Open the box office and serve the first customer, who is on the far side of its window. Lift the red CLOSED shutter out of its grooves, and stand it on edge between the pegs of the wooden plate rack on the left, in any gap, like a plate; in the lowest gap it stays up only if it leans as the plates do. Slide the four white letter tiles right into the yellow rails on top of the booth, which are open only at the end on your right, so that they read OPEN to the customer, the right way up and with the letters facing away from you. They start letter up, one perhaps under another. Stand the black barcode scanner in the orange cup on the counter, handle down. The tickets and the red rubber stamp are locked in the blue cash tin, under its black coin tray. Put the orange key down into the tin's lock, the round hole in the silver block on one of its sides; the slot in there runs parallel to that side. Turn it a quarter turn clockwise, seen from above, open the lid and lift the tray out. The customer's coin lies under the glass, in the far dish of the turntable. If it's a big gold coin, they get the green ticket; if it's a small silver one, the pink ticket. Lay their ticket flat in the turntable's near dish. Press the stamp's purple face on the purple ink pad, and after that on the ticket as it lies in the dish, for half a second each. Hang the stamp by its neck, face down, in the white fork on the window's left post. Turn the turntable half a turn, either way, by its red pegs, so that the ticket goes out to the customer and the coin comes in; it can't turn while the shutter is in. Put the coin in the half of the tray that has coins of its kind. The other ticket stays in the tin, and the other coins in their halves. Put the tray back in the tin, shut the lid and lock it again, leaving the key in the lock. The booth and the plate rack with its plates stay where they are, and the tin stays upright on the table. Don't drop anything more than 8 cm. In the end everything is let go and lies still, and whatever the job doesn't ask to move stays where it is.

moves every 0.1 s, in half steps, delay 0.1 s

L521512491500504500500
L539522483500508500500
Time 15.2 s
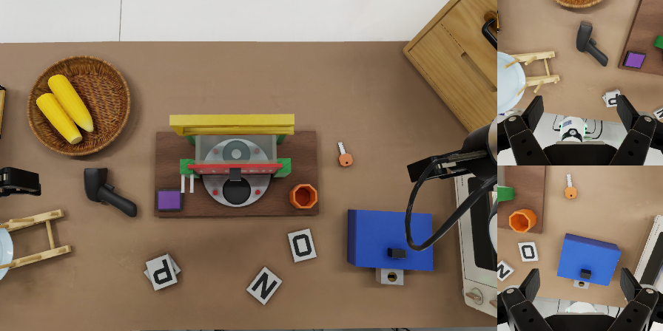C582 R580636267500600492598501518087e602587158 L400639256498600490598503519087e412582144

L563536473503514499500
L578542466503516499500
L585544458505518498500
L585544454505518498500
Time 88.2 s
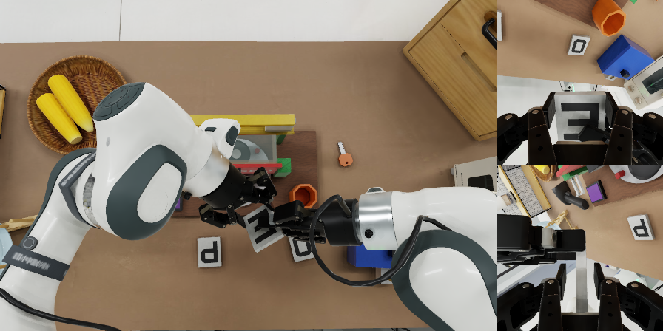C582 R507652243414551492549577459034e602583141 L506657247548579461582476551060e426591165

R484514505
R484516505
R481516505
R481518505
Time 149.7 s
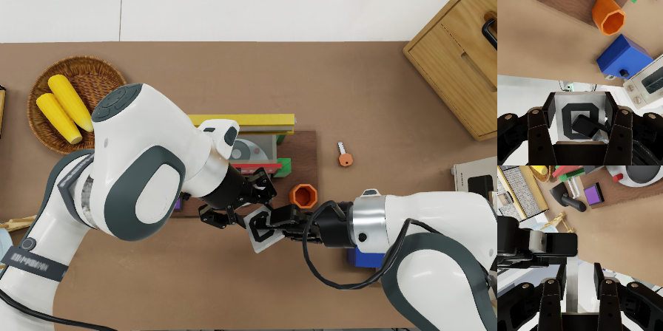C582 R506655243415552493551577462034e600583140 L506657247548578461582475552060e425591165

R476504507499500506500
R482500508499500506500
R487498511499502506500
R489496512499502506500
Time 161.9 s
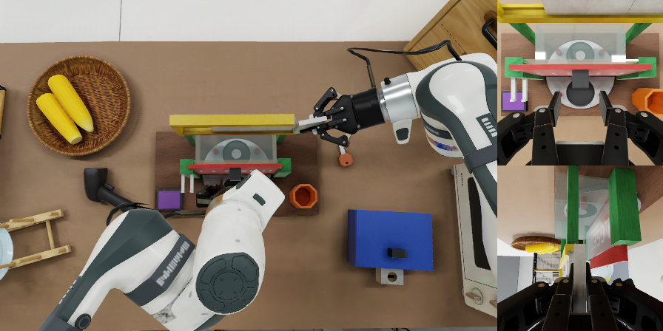C582 R529675296414548483520500402010e600609193 L493672265496592538600503502050e425584147

R488514518
R491514516
R493514512
R498514508
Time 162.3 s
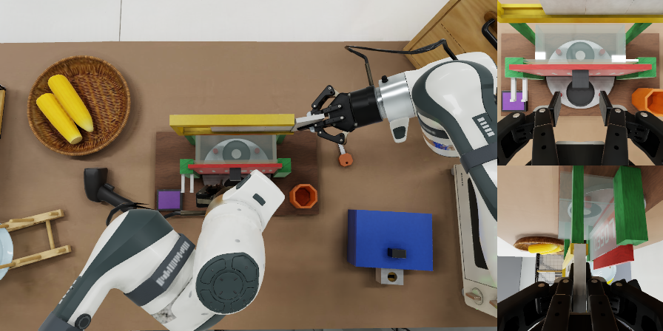C582 R527675298414549484518500402010e599610194 L493672265496592538600503502050e425584147

R498512503
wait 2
R496500500500504500490
R489500499
R483500497500512500490
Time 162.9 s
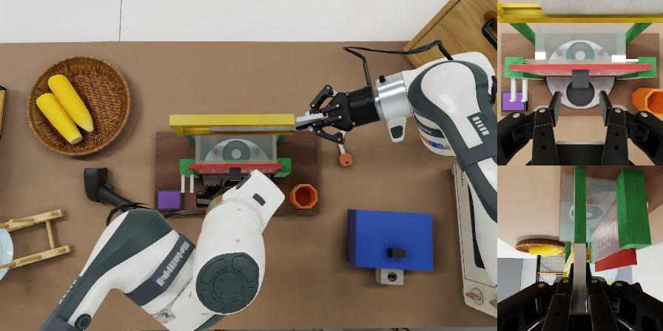C582 R527676298414549484518500402010e599610194 L493672265496592538600503502050e425584147

R478498495500516500490
R472498493502526501490
R467496493502532501490
R460496494503528504490
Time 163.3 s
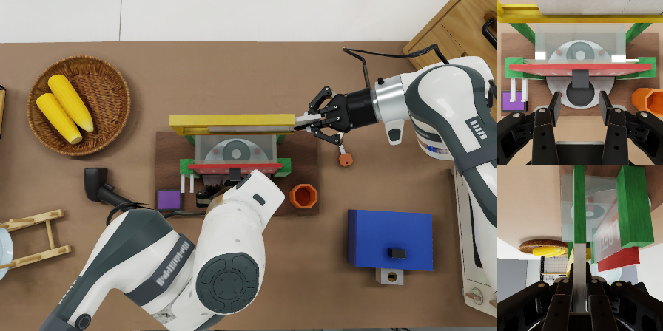C582 R525676298414549489512499401010e598608192 L493672265496592538600503502050e425584147

R457496495502522508490
R455496495500516512490
R456494496501510514490
R471496498501508510490
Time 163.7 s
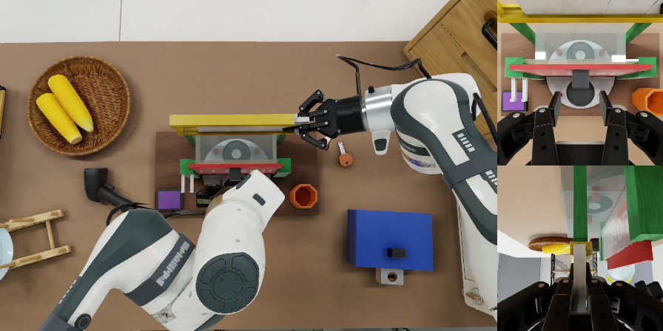C582 R518676298412547495505498400010e597605189 L493672265496592538600503502050e425584147

R474496497503506511490
R474496497503504511490
R474496497503504511490
R479496497504502509490
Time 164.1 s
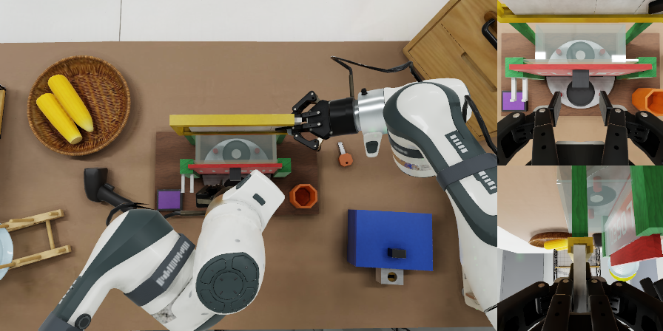C582 R515676298410544496503498400010e596605189 L493672265496592538600503502050e425584147

R480496498504502509490
R481496497504502509490
R479496497506500510490
R477496496506500510490
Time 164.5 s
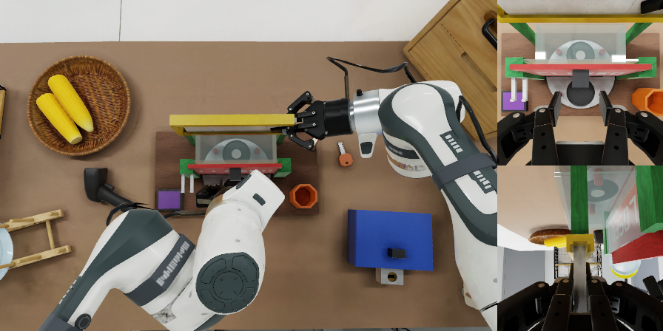C582 R513676298410542497503497400010e595606189 L493672265496592538600503502050e425584147

R481496497506500510490
R486496497505500507490
R492496498505500507490
R495496497504500505490
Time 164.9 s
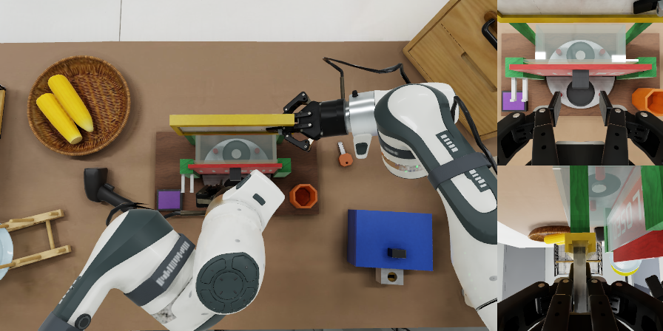C582 R510676297409541497502498400010e595606190 L493672265496592538600503502050e425584147

R495496497504500505490
R495496497504500505490
R495496497504500505490
R495496497504500505490
R495496497504500505490
R495496497504500505539 L501518507
R495496497504500505539 L501534514
R495496497504500505539 L500556525
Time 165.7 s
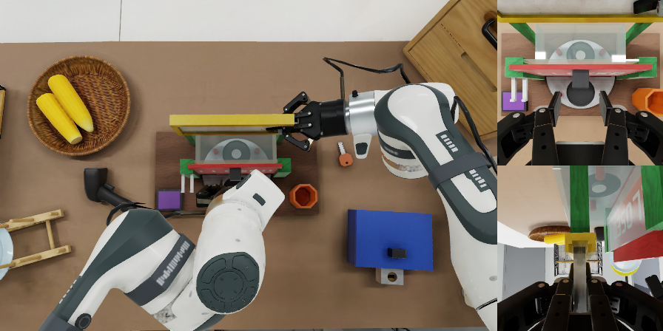C582 R510676298409541497502498400016e595606190 L493672265496593537600503502050e426584148

R497492496506500506528 L499570534
R502486497506500506516 L502570538
R505484496 L505566537
R506488494 L508542527505498496500
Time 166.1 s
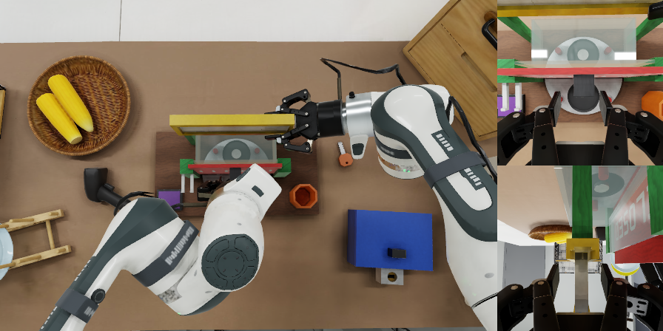C582 R509677298408539498502499400049e595607190 L491682268495593536600505502050e427586153

R508490493 L510520519505498496500
R508492493 L511504513507498495500
R508494493 L510496510507498495500
R523496492 L507496508507498495500
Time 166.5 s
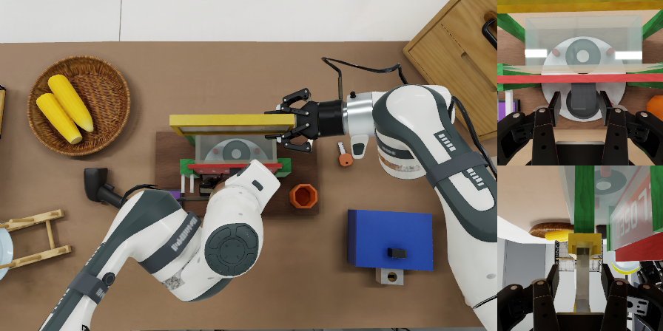C582 R509675298408539498502501400050e595606190 L491686270495593536600505501050e428587156

R537500495 L508498507505498496500
R552502497 L504500505
R562502496
R570502493
